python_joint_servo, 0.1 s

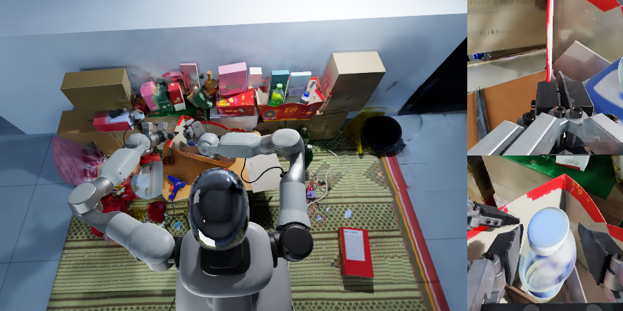R joints -148 -82 101 81 115 -9 39, 648 196 484, 69 43 -58, 53 -85 0, 48. L joints -15 -31 62 -75 -98 26 8, 675 272 407, 60 -44 -67, -33 -90 29, 3. Camera -105 -35 1599, 46 0 -89, -5 -100 -2
right.servo_j([-2.585, -1.438, 1.760, 1.420, 2.003, -0.151, 0.677])
right.gripper.move(0.048)
left.servo_j([-0.256, -0.547, 1.083, -1.318, -1.702, 0.460, 0.143])
left.gripper.move(0.003)

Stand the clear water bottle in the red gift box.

right.servo_j([-2.584, -1.436, 1.766, 1.420, 2.003, -0.150, 0.674])
right.gripper.move(0.060)
left.gripper.move(0.000)
